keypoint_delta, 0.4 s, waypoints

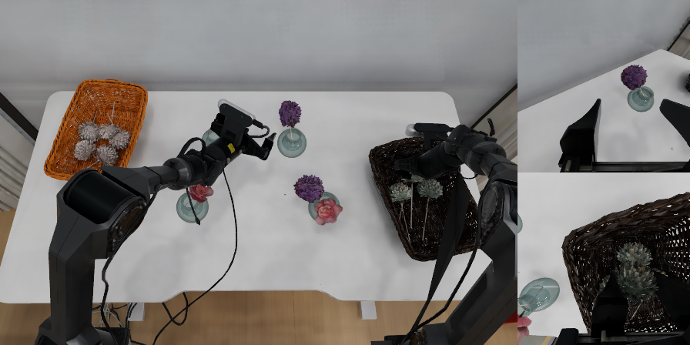R 384 821 388, -7 98 19, 100 7 -2, 53. L -2 767 483, 48 48 74, 84 -1 -54, 99. Camera 907, 1 90 43, 100 -1 0

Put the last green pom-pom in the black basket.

R498509498522502493472499493 L496497501503499499495501502
